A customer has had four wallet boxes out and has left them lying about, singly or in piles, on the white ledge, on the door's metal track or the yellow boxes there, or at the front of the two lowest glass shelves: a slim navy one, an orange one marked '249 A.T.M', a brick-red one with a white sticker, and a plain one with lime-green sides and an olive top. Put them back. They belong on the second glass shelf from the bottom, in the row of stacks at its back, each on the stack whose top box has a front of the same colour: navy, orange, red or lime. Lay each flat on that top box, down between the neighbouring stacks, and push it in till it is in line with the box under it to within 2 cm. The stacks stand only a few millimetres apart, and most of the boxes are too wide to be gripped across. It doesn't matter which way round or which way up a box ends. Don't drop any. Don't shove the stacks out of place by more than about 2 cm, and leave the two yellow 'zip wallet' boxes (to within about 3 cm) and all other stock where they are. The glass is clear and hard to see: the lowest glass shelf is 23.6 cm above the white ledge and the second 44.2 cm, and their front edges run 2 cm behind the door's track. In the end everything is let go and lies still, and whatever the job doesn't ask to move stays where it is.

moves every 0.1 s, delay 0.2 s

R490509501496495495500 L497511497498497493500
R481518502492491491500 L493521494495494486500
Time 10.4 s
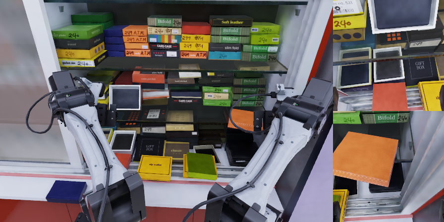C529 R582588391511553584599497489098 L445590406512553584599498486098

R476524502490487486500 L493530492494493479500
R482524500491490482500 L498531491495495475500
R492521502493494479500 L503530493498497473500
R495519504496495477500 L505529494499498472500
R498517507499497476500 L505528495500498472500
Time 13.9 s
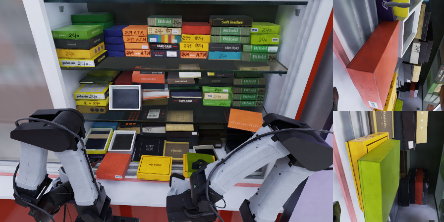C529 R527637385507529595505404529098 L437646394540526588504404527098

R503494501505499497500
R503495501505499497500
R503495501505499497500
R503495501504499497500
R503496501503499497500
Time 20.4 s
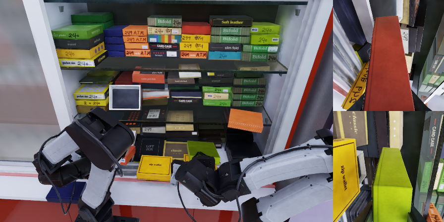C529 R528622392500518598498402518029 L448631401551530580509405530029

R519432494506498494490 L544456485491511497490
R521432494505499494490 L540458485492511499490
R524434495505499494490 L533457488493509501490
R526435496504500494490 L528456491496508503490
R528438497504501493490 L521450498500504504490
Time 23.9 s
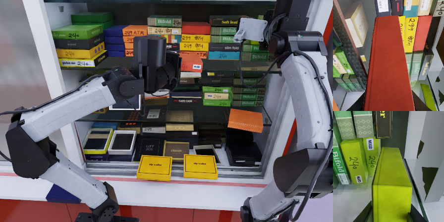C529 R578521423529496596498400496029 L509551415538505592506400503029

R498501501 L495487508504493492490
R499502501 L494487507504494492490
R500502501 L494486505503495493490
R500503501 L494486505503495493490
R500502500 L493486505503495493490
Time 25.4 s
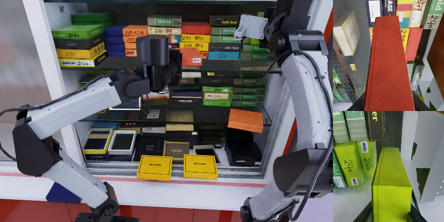C529 R578519423527494596499400494029 L509548418531499595498400500029

hold
R502500505499500499490 L502506499500502501490
R504500510498499499490 L503511500500503501490
R505500515 L503514500500503501490
R505501516497497499490 L503513500
R504502518498496499490 L502509500
R504501518499495499490 L501508500
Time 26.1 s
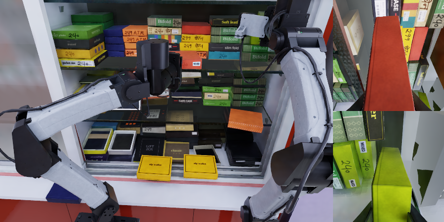C529 R579519426527495596499400495029 L509551418532500595500400500029

R504501519499494499490 L500505499
R505499520500494499490 L501502499
R505497521501494499490
R505497521502494499490
R505496522503494499490
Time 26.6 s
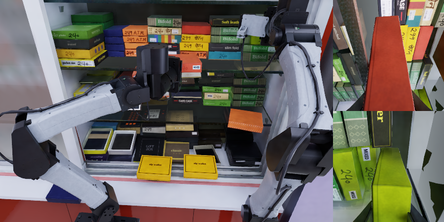C529 R581521434521499598499400499029 L509553418533500594499400500029

R505495523503494499490
R504494523503495499490 L501502500
R503494521503495499490
R502495518503496499490
R500495511503497499490
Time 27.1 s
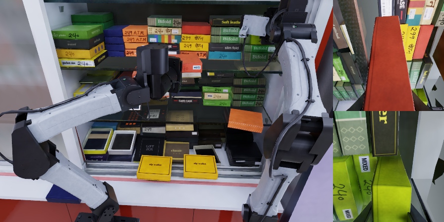C529 R583521443515499599499400499029 L509553418533499594499400500029

R500495509503497500490
R500495508502497500490
R501495510502497500490
R501496511502498500490
R501498511
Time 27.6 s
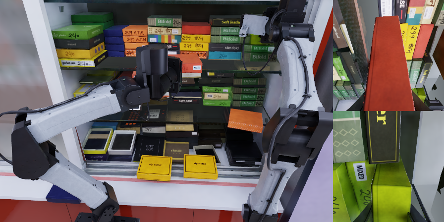C529 R584521447512498599499400498029 L509553418534499594499400500029

R501497509502498499490
R500496506502498499490
R500496504
R500496502
R500496501
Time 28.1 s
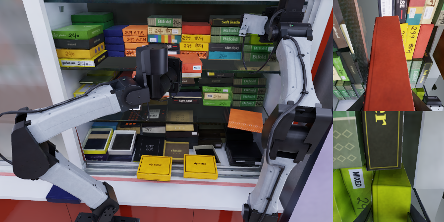C529 R584521450511498599499400498029 L509553418534499594499400500029

R500496501
R500496501
R500496501
R500497501
R500498500
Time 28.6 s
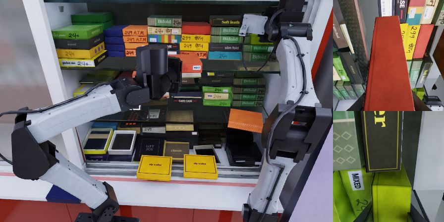C529 R584521451510498599499400498029 L509553418534499594499400500029

hold
hold
hold
hold
hold
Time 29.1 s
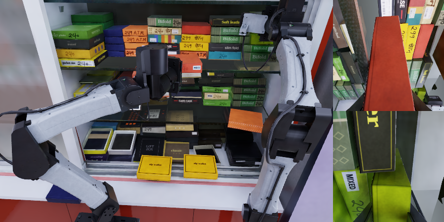C529 R584520451510496599499400496029 L509553418534499594499400500029

hold
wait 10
R500499499500500500522 L500500500500500500531
R500499499500500500522 L500500500500500500531
R500499499500500500519 L500500500500500500527
hold
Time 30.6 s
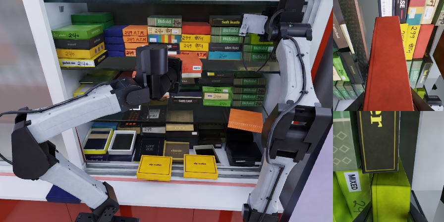C529 R584520451510496599498400496039 L509553418534499594499400500045

hold
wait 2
R499505494 L498503493
R498508488 L496505487
R497509476 L491505476
R495505467 L487502468
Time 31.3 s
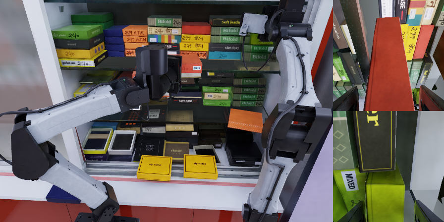C529 R584521450510496599498400496049 L509554417534499594499400500059

R496498471504500500500 L478499472502503503500
R496496480506500500500 L469499480504506507500
R499493492512500499500 L465504490507509512500
R502493500517501499500 L469509493510513516500
R504490501522502499500 L481519496511515520500
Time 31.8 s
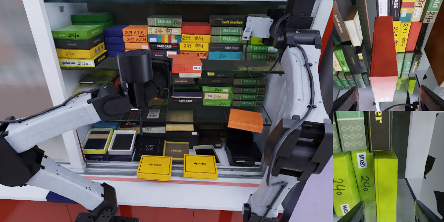C529 R583520438511492599497400493049 L501552407538495592497400496059

R504480497526503498500 L492525496511517522500
R503472493527503498500 L503533498509518524500
R503469490526503498500 L505535498509518524500
R503475498520502500500 L504532495509518521500
R503483506513502501500 L503529492509518520500
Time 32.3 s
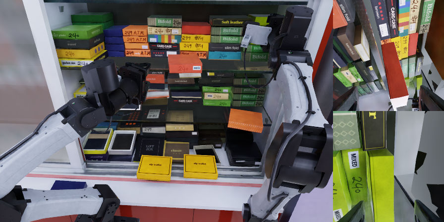C529 R584520438512472595495404472049 L485557408544491589514402484059

R504490518508501502500 L503526488510518518500
R505499530503501502500 L503524486511518518500
R505502535501501503500 L503523484512518518500
R505501533 L503519483513518518500
R503500522 L503517483513518517500
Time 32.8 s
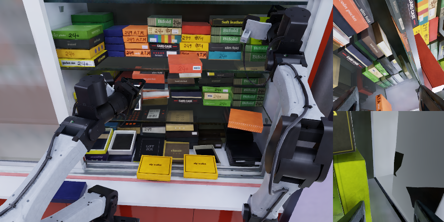C529 R585514441512459590493409459049 L478570410552495585534410474059

R503501514 L504514483512518515500
R502503508 L506511485511517513500
R502503506 L508507485510516511500
R502503506 L508505487509514509500
R501503506 L505503488508511508500
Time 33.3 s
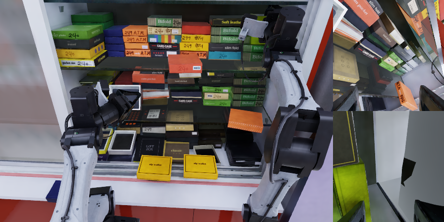C529 R585514447512458590493409459049 L474578408560499580546419464059

R501503506 L503503491507509507500
R501503505 L502503492506507506500
R501503504 L502505493506507506500
R501503503 L501505493505506505500
R500503503 L502502494505505504500
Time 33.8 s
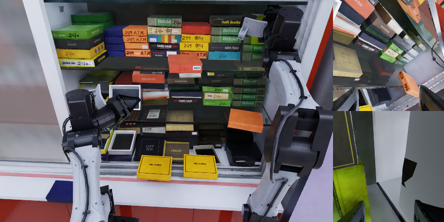C529 R585513448514457589494409458049 L473580406566499575549425456059

R500503503 L504499495504505503500
R499503503 L505498495503504502500
R499503502 L504498497502503502500
R499503502 L503498497502503502500
R499503502 L503498498502502501500
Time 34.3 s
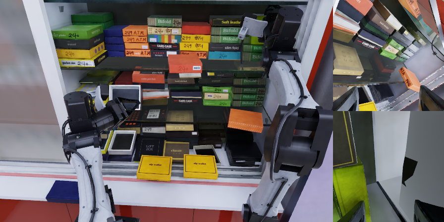C529 R586513448515457589494410458049 L473582405568499573550428452059

R499503502 L502498498
R499503502 L501498499
R499503502
R500503502
R500503502
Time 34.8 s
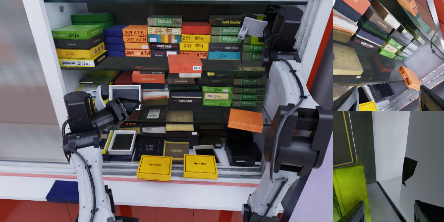C529 R586513448515457589494410458049 L473581405569499572550429451059

R500503502
R500503502
R500503502
R500503502
R500503502
R500503502
R500503502
R500503502
R498504487
R495506472498498500500
R495507468
R499501455501503500500
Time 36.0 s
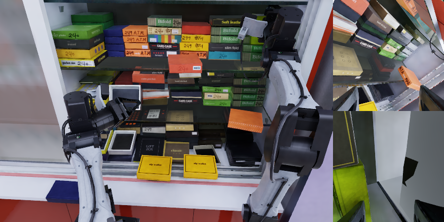C529 R585515448514459590495409460049 L474581405569499572550429450059

R504494445504509500500
R507496444503512500500
R497497449502513500500
R487501456500513500500
R484504466498512500500
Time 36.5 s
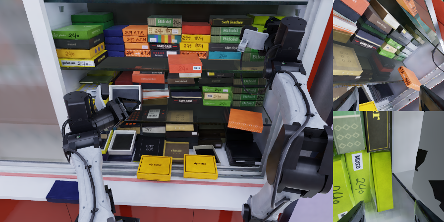C529 R584523437516467593497406467049 L474581405569498572550429450059

R481506468497510500500
R484507468497511500500
R482508468497509500500
R482507466498508500500
R484506465498508501500
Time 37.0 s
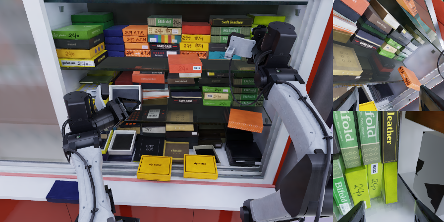C529 R571529429518475595497403475049 L474581405569498572550429450059

R486506467498507501500
R487506467498506501500
R488509468498506502500
R490508470498505502500
R491509470498505503500
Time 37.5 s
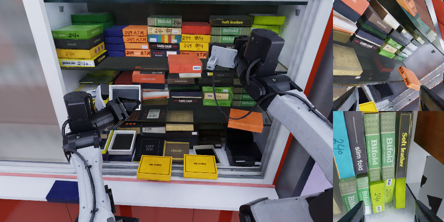C529 R555536420514484598497401484049 L474581405569498572550429450059

R493510469498505503500
R494509471498505503500
R494508474498504504500
R492507477499504505500
R489508479498503506500
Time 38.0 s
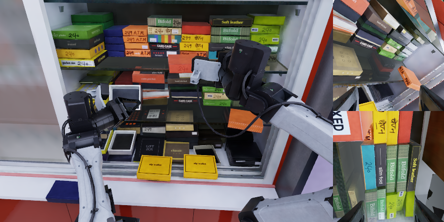C529 R542543411506491599497400492049 L474581405569498572550429450059

R485507483498503507500
R483503487499504508500
R481502489499504509500
R478500492500504508500
R479496492501504508500
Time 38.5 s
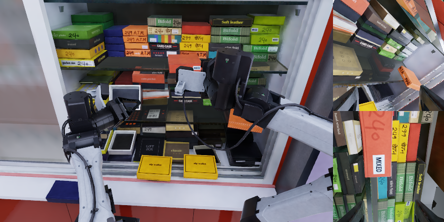C529 R528550404500497600497400497049 L474581405569498572550429450059

R480491493501503509500
R489483495503501511500
R493481498503499511500
R503482509503499510500
R507479517504499511500
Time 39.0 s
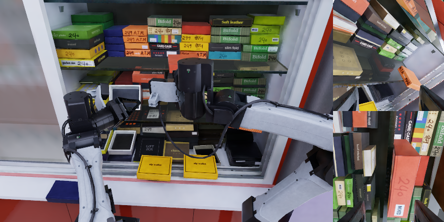C529 R511556403497502600492400502049 L474581405569498572550429450059

R510479523504500511500
R511478523504501511500
R508477518505499510500
R509477514505500510500
R511477510505501509500
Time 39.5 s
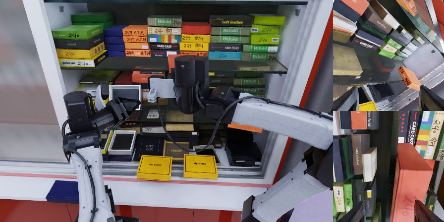C529 R511557411497503600493400503049 L474581405569498572550429450059

R512478508505502509500
R513478507505503508500
R514479507505503508500
R515478507505504508500
R515479506505504508500
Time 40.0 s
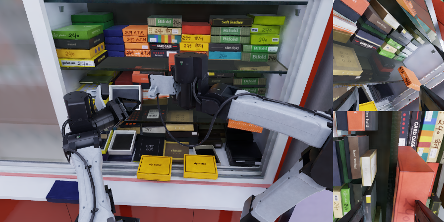C529 R511557415497504600493400504049 L474581405569498572550429450059

R513478503505503508500
R512478501506502508500
R512478499506502508500
R512478498506502508500
R512479498506502508500
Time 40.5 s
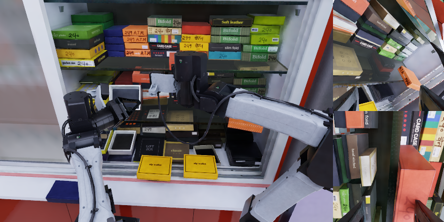C529 R511557418499504600493400504049 L474581405569498572550429450059

R512479498505502508500
R511481498505502507500
R510483497504502506500
R508486496503501504500
R505491497
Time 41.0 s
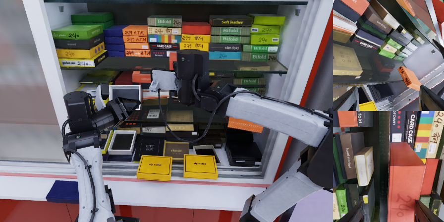C529 R513554418499501600498400501049 L474581405569498572550429450059

R502498499
R499503500
R498504501
R498504501
R498504501
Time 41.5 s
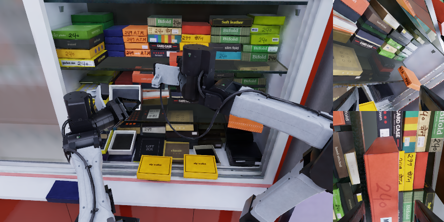C529 R515550417500499600502400499049 L474581405569498572550429450059

R499504501
R499504501
R498504501
R499504501
R499503501
R499502501
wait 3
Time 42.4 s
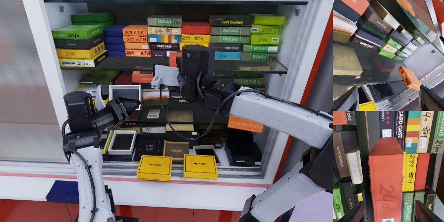C529 R514551418500499600500400499049 L474581405569498572550429450059

hold
hold
R501499499500500501540
R501499499500500501540
R500500500500500501521
R501499500
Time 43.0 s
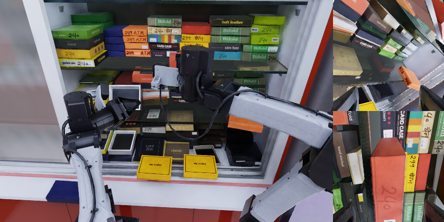C529 R514551418500500600500400500078 L474581405569498572550429450059

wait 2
R502504508495501501500
R503509517490502501500
R503513522489502501500
R500520522490500500500
R496527517492498499500
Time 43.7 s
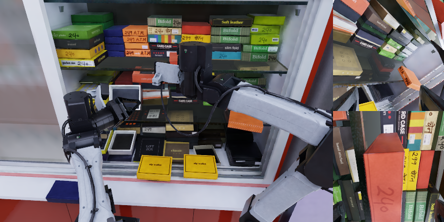C529 R516551421504503600501400503089 L474581405569498572550429450059

R495527514495497500500
R494529508498497501500
R494534505499497501500
R495526501500497502500
R496526499498497499500
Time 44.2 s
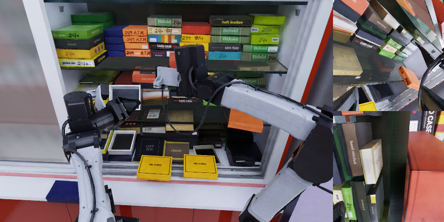C529 R516558427505510599501401510089 L474581405569498572550429450059

R496526492495498496500
R496527485494499494500
R498527477493500493500
R497527472493500493500
R498527476493500492500
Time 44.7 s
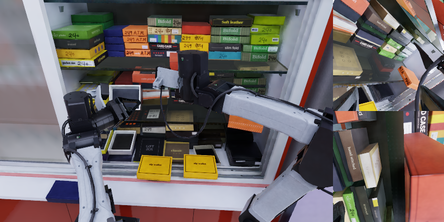C529 R516559425503506600508400505090 L474581405569498572550429450059

R499527482493500492500
R500519490493501492500
R500510495493501492500
R500498499496501492500
R500487501499500493500
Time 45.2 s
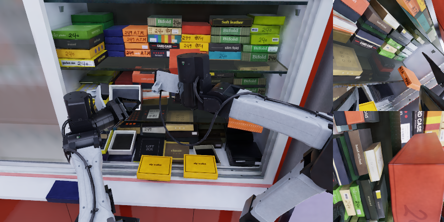C529 R515559418502507600507401507090 L474581405569498572550429450059

R500480503505500495500
R501475506511500496500
R500482505510500497500
R499489504507500499500
R499495501504499499500
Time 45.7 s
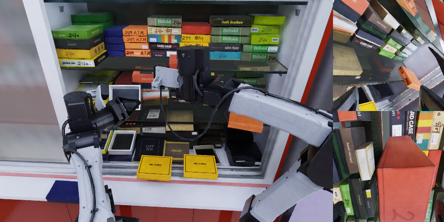C529 R515553418503504600501400504090 L474581405569498572550429450059

R499498500
hold
R499502500
hold
hold
